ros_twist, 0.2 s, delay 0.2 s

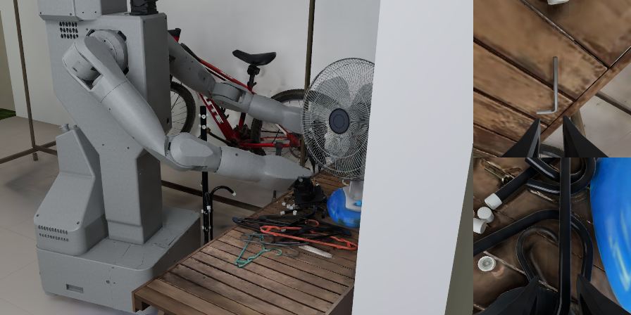R 666 185 53, 6 64 -77, 96 18 23, 32. L 607 573 46, -3 8 -100, -94 -33 0, 19. Camera 996 -1599 904, -32 88 -34, 94 34 0

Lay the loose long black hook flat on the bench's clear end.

right_twist: {linear: {x: 0.001, y: 0.008, z: -0.017}, angular: {x: 0.00, y: 0.00, z: 0.00}}
right_gripper: {position: 0.032}
left_twist: {linear: {x: -0.003, y: -0.002, z: -0.015}, angular: {x: 0.00, y: 0.00, z: 0.00}}
left_gripper: {position: 0.020}
